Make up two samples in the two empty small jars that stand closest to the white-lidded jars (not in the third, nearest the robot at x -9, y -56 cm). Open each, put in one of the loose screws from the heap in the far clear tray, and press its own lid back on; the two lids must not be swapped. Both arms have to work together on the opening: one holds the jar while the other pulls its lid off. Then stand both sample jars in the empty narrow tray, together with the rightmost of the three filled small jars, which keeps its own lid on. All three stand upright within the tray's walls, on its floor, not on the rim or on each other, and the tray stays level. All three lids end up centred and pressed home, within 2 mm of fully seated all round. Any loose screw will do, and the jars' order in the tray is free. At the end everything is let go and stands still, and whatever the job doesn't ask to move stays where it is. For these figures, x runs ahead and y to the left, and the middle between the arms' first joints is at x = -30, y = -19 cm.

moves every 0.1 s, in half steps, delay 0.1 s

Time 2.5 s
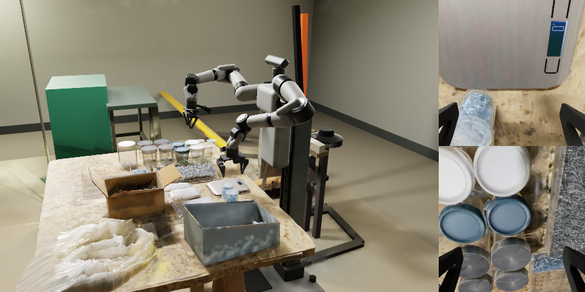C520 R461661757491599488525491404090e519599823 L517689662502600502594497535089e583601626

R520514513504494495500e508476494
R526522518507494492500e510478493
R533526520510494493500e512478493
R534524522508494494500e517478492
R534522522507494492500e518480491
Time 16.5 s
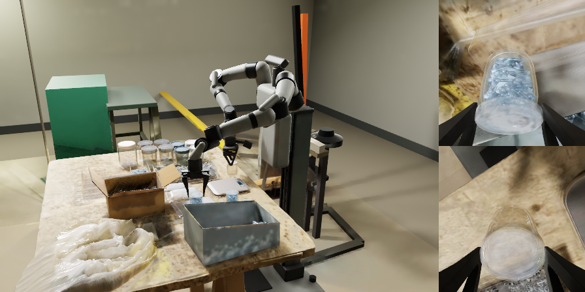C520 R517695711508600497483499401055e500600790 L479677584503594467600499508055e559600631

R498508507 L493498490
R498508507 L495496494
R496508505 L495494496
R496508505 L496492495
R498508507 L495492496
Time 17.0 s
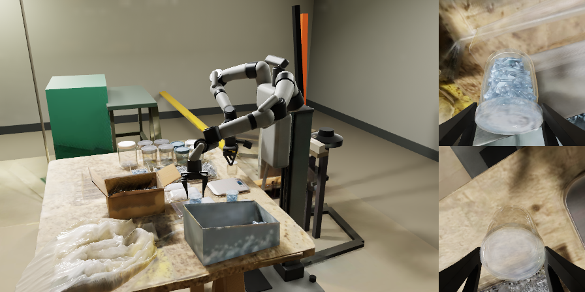C520 R517695711508600497483499401055e500600790 L479677583503594467600499508055e558601632

R498508507 L495492496
R496508505 L495492496
R498508507 L495492496
R496508505 L495492496
R496508505 L496494495
R498508507 L498496497
R496508505 L498496497
R498508507 L499496498
R496508505 L499496498
R498508507 L497496500
R498508507 L497496500
R496508505 L497496500
R496508505 L497496500
R498508507 L497496500
R496508505 L497496500
R498508507
R498508507
R498508507
R496508505
R496508505502502499531 L505510494
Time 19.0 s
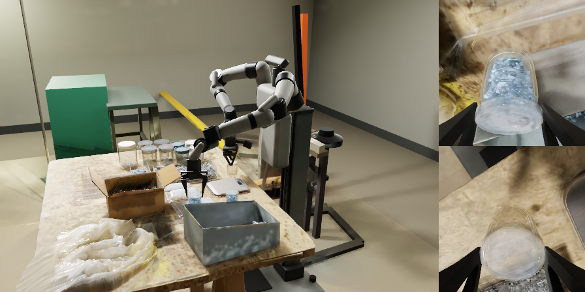C520 R517695711508600497483499401055e500600790 L478676583503594466600500508055e558601632

R496508505502502499531 L509520488
R499506506500500500522 L514528485
R504502502 L517532482
R502502503 L514526489
R500502500499502498500 L508528494
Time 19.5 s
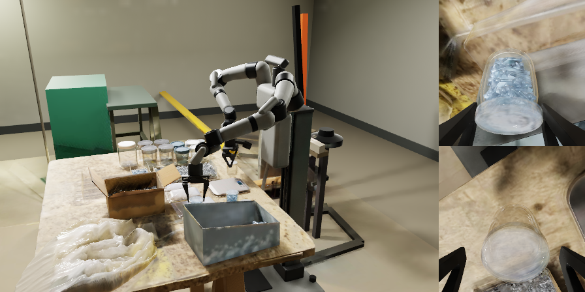C520 R517696712508600498482499402084e500600790 L480680580502594466600500508055e558603631

R500504500496504495500 L502528499
R501506502495508494500 L503536500
R500504503495508494500e505494506 L504538502
R498504501495508494500e505492506 L503538500
R494502502496504498500 L502524499
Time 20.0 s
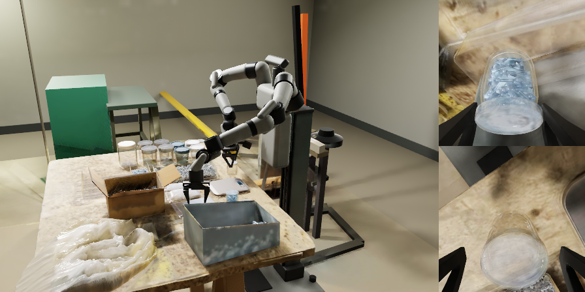C520 R518696711513599493478496402084e501601791 L480687580502594466600500507055e557606632

R495504504492508493500 L503526500
R498506501489514488500 L502530499
R498508504488518484500 L504536499
R498510504485522481500 L506536501
R498512504481524479500 L504534502
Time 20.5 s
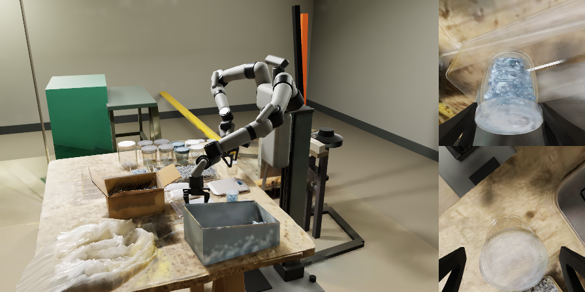C520 R518697711521596483468490406084e503602796 L480693580502594466600501507055e555610632

R499514506480526477500 L502520499
R499512506482526476500 L503514500
R498512504483526478500 L506510501502498499516
R498512504483526478500 L506508501502498499516
R501510504487518482500 L506498501502500499512
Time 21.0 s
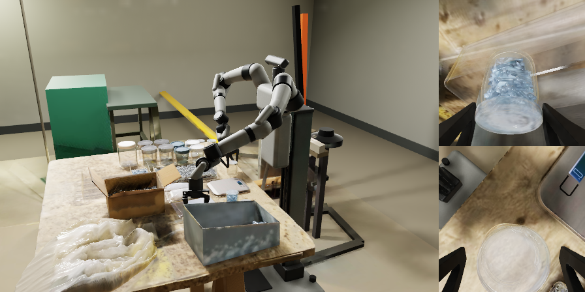C520 R518699710533586461446483417084e506606804 L480695580501594466600501508062e554611633

R499508506492512489500 L506486501
R498504501492510493500 L508480501
R497504502494510492500 L507474502
R498506504494510492500 L508478507
R497506502494510492500 L512486506
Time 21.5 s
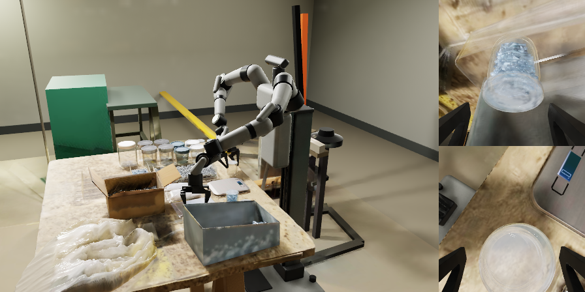C520 R518699710536580451437482424084e508609807 L479689578500594465600503508068e555609632

R498506504495508494500 L514486512502502496500
R497506502495508494500 L516486518502504496500
R498504504495508494500 L516484518502504496500
R498504504495508494500 L516482515499504496500
R498504504495508494500 L518484517501506494500
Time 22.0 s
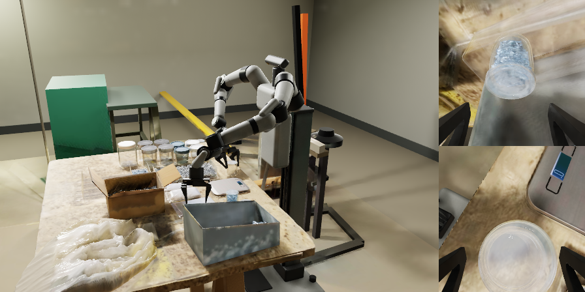C520 R518700710537574444431482430084e509610808 L480683582499594466600503504068e559604631

R497506502495508494500 L517484520502506496500
R497506502495508494500 L518484517502506496500
R497506502492508493500 L519494521502508496500
R498504504492510493500 L521504527502510496500
R498506504494510492500 L521512534502512496500
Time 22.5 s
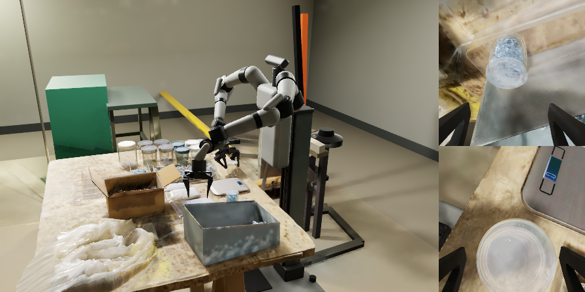C520 R518700710538569438426482435084e510612810 L482678586497594465600502497068e564599630

R500506503494510492500 L517510532503514498500
R497506502494510492500 L516506531502514499500
R500506503494508492500 L516504528502512499500
R498506504494510492500 L517506530500512497500
R498506504494510492500 L516506528500514497500
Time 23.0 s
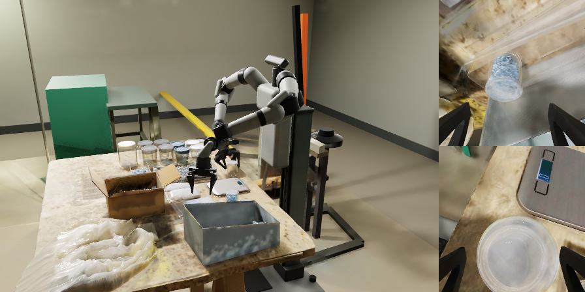C520 R518701710538562431420484442084e511614811 L484678593493594466599502485068e569596629

R498506504494510492500 L516508531503514498500
R497506502494510492500 L517508530500514497500
R498506504494510492500 L519508528500514497500
R498506504495508494500 L515508524500512497500
R498504504494508492500 L514506522500512497500
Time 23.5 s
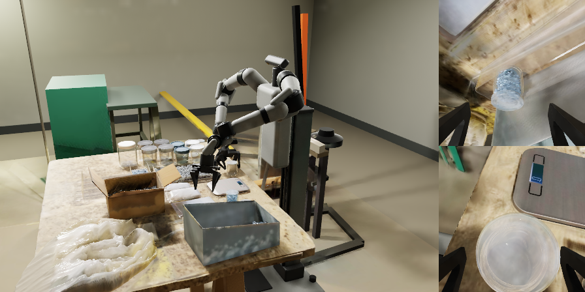C520 R518701710536555425415487449084e512617812 L487678600490594467596501473068e573593629

R497504502494510492500 L516508528502514499500
R498508504494512492500 L517510532502516499500
R500506503493510490500 L519508528500516497500
R498506504493510490500 L519508528500516497500
R498506504495508494500 L514508522500510497500
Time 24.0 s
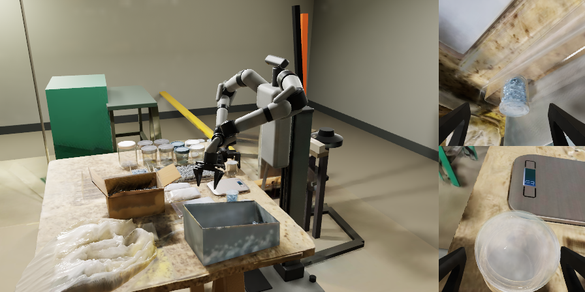C520 R518702710534547419410490457084e513620812 L489678607485594469592502461068e577591629

R500506503495508494500 L514508522500510497500
R497504502494510492500 L517508525500514497500
R498506504493510490500 L519508531500518497500
R500506503493510490500 L517508530500516497500
R498508504494512492500 L517508530500516497500
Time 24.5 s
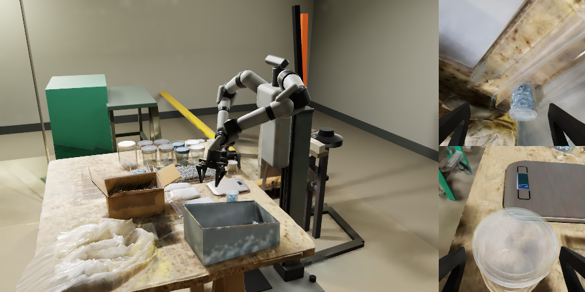C520 R518702710531540414407494464084e514622813 L491677613482594470587501451068e580589630

R498506501492510493500 L517508530502516499500
R500506503494508492500 L519508531503516498500
R498506501494508492500 L517508530502516496500
R500502500494508495500 L516508531500518497500
R500504500495508494500 L517508530500516497500
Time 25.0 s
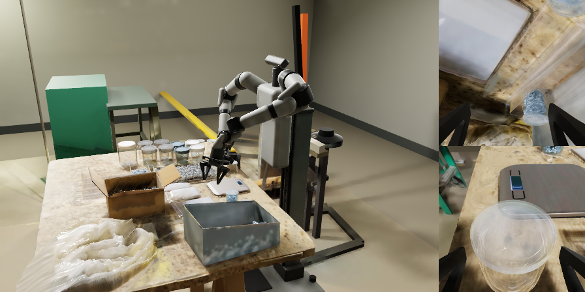C520 R518703710527534410404498471084e515625813 L493677619478594473580501440068e582588630

R502502499496504495500 L519508528500516497500
L517506530500516497500
L519508531500516497500
L519508531502516499500
L518508527500516497500
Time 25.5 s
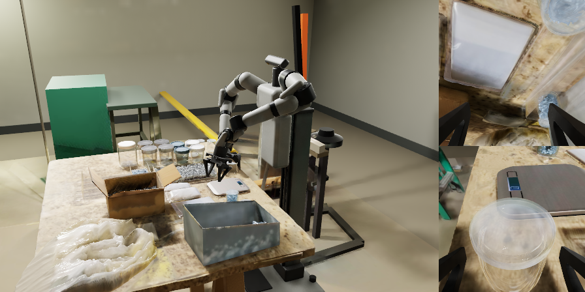C520 R518703710525531408404500474084e515627813 L495677627474594476569501428068e585586631

L518508527500516497500
L516508531500516497500
L517508532502516496500
L517508532502518496500
L516506528502516499500
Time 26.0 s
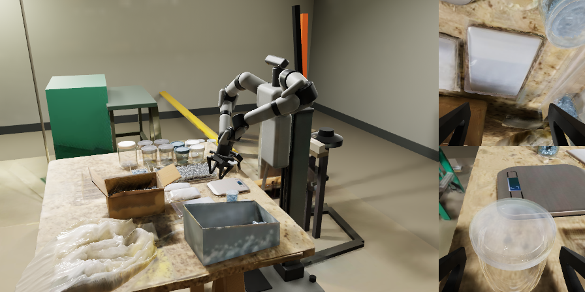C520 R518703710525531408404500474084e515627813 L497677633471594480558501419068e586585631

L518508527502514499500
L519508528500516497500
L519508531500518497500
L518508534500518497500
L518508527500514497500
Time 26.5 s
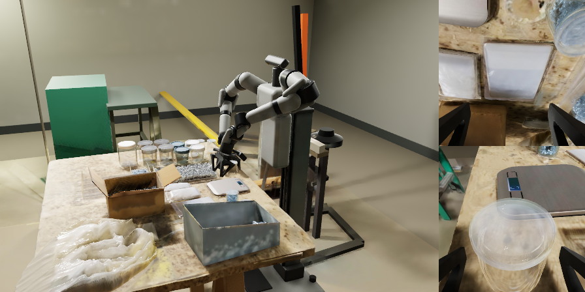C520 R518703710525531408404500474084e515627813 L500677640468593484546501411068e588584632

L516506528502514496500
L516506528502516496500
L517506532502518499500
L520508533502518499500
L519508528500514497500
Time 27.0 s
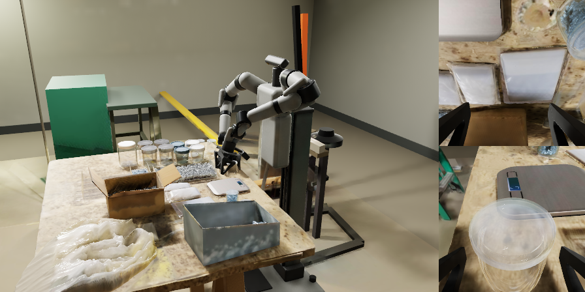C520 R518703710525531408404500474084e515627813 L502677647466593489533501405068e589583632

L518506527500514497500
L517506530500516497500
L519508531502516496500
L517508532500516497500
L517508530500516497500
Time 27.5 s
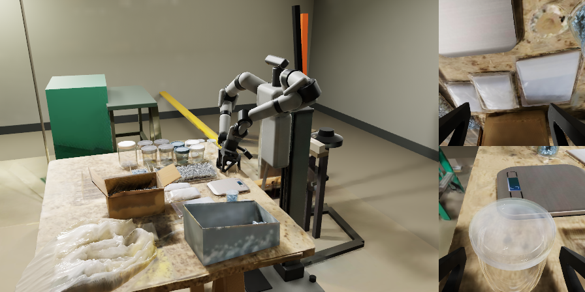C520 R518703710525531408404500474084e515627813 L504677653465593493520500402068e590583632

L517506532502516496500
L517506532500516497500
L517506535502518499500
L519508535503518498500
L517506532500516497500
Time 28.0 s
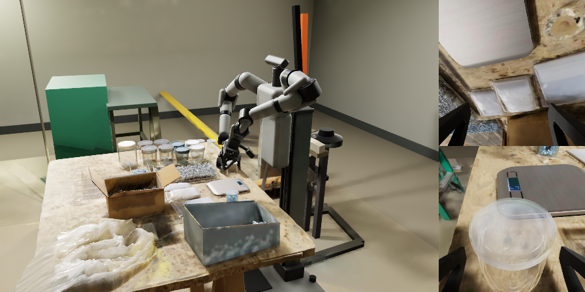C520 R518703710525531408404500474084e515627813 L507677659465593498507500400068e590583633

L518506534500516497500
L517506535500516497500
L518508534500516497500
L517506535502518496500
L519506535502518496500
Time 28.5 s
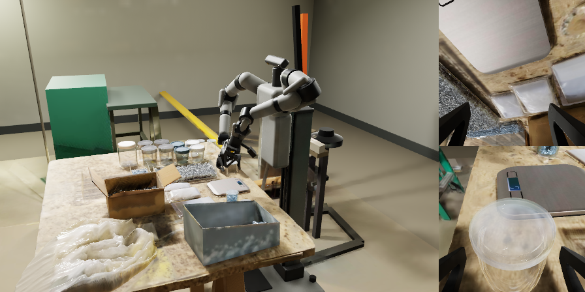C520 R518703710525531408403500474084e515627813 L509677666464593502494500400068e589583633

L513506523502510499500
L514506525500510497500
L515506529500514497500
L518506537500516497500
L519506535502516496500
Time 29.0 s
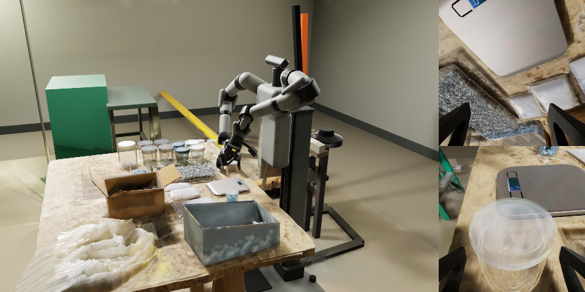C520 R518703710525531408403500474084e515627813 L511677673465594506481500402068e588583633

L518506534500516497500
L515506526502512499500
L516506528502512499500e490490507
L516506528500514497500e487488510
L511502532500516500500
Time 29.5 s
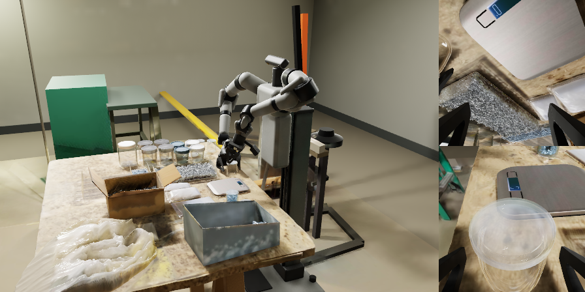C520 R518703710525531408403500474084e515627813 L514677679467594510471500404068e587582633

L509500528500514500500
L515504529500514497500
L517506532502514496500
L516506531500512497500
L517508532500514497500e482490509
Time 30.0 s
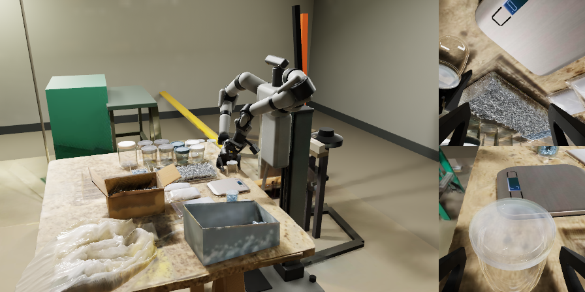C520 R518703710525531408403500474084e515627813 L515677685468594514460500408068e584581634

L518508534500516497500e478488511
L510504533500516500500
L507504530500514500500
L509506526502510499500
L511508527502512499500
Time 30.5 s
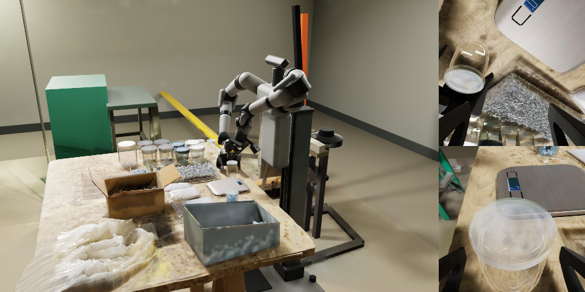C520 R518703710525531408403500474084e515627813 L518678692470594517448500414068e579580636

L511512532502514499500e472494509
L513514538500516497500e467494513
L509512531500516497500
L503510523500514500500
L500514520500512500506
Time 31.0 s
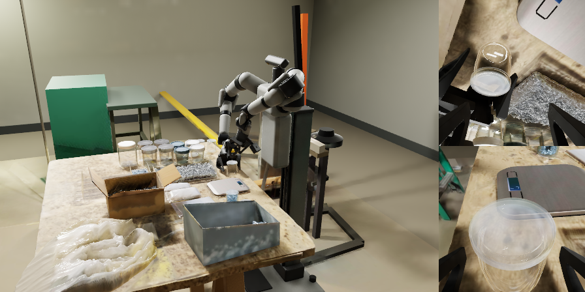C520 R518703710525531408403500474084e515627813 L520679700474594522438500422068e573579637

L501516522502510499506
L500516520502510499500e470500510
L500514517502510499500e472496513
L502514513499510498500
L498512511499508498500
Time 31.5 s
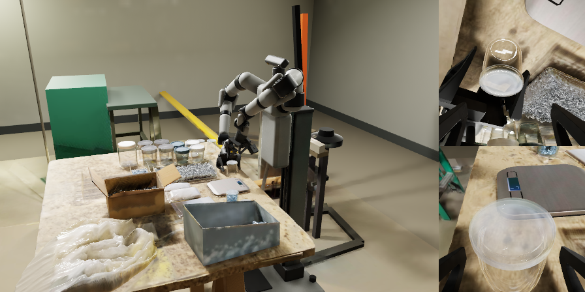C520 R518703710525531408403500474084e515627813 L520682705475594525430501428073e567580639

L501514512500506497500
L503512508
L505512506502504499500
L502512506500504500500
L502512509502504499500e483498510
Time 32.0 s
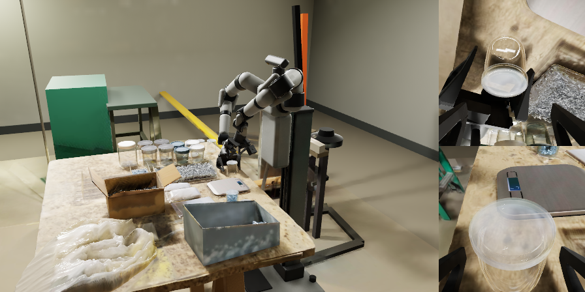C520 R518703710525531408403500474084e515627813 L519683707476594525427500432073e564580640

L502512509500504497500e481498512
L505512506499506498500
L503510508
L500510507500504497500
L500512507500504497500
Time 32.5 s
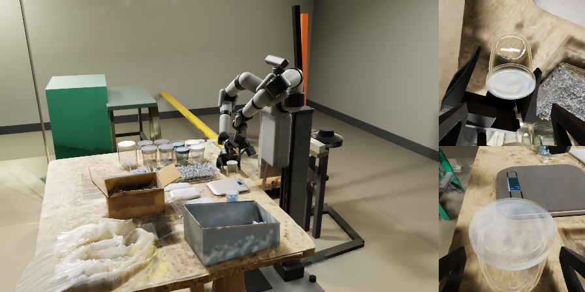C520 R518703710525531408403500474084e515627813 L519685709478594527424500435073e561580642

L500512507500504500500
L502510509500506500500
L500510507
L502508503
L501506502
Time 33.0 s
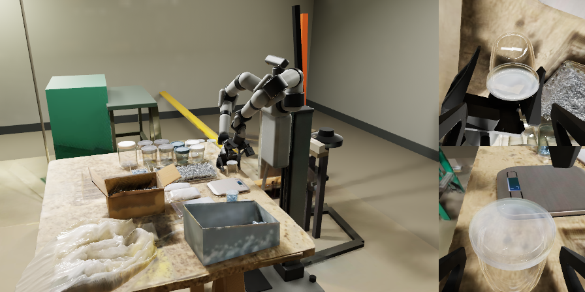C520 R518703710525531408403500474084e515627813 L519686711478594527421500438073e558581643

L500506500
L502506499
L503504500
L503504500
L503504500
L503504500
L503504500
L503504500
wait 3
R500500497 L498514497
R502500493 L495524496
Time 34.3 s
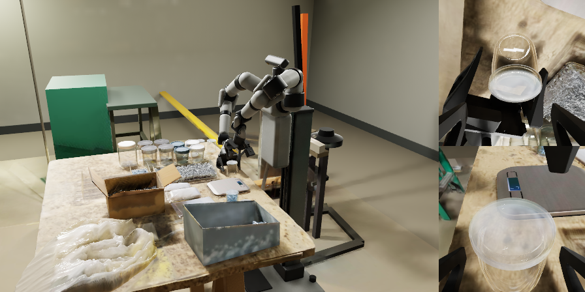C520 R518703710525531408403500474084e515627813 L519687711479594527421500438073e558582642

R503500490 L489530496
R501502492 L495524496
R502502496 L496524501
L494526505
L493530508
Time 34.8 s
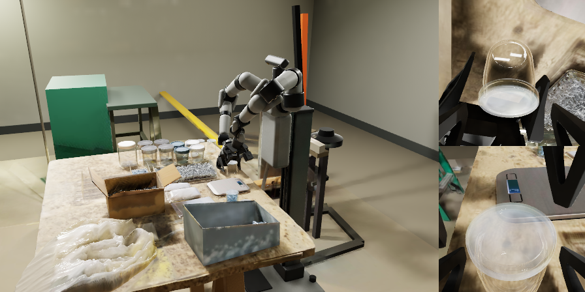C520 R518703709525531408403500474084e515627813 L518692711479594528421501438073e555586642

L496520505
L498510501
L499504498
R500500500500500500460 L498504497500500500471
R500500500500500500460 L499502498500500500471
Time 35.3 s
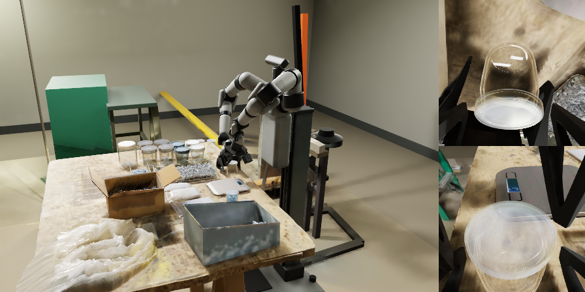C520 R518704709525531408403500474077e515627813 L517695712479594528421501438068e552589643

R502500499500500500475 L500502497500500500483
R502500499500500500491 L502502499500500500491
R500500500500500500491 L502502499500500500490
R500500500500500500491 L502502499500500500490
L502494499
L502486499
L502480499
L500474500
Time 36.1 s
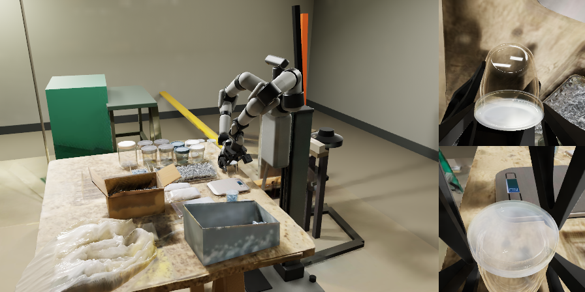C520 R518704709524531408403500474055e515628813 L516695711479594528421500438055e552589643

L502470496
R498506504 L502466493
L504468489
L504468489499498498490
L504474495
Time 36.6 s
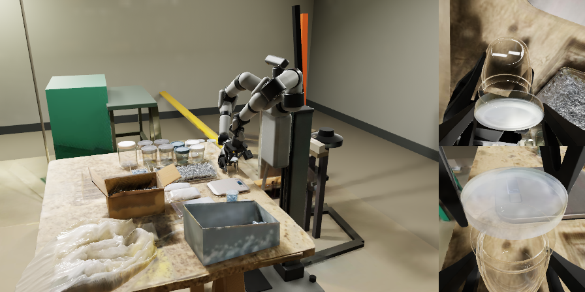C520 R518703708525531408403500474055e515628812 L517690709479594527421500438055e556584642

L505486486502498499490
L511492479502496499490
L508492471
L511494474502496499490
L508494474
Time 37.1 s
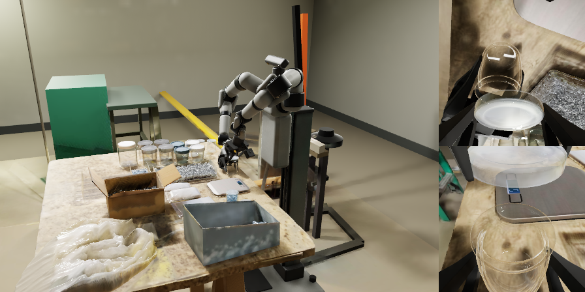C520 R518703708525531408403500474055e515628812 L518686704478594526424500435055e562580641

L508494474500496500490
L508492474
L506494485503498500490
R500500500500500500527 L507494482503496500490
R500500500500500500527 L510494480
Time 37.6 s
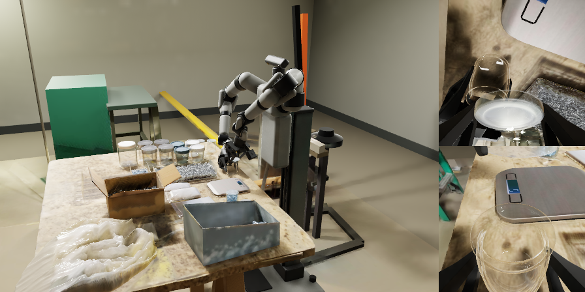C520 R518703708525531408403500474058e515628812 L519685697477594525426500433055e568579640

R500500500500500500519 L511494474500496500490
L508494474
L509494476502496499490
L508494474
L507494472500496500490
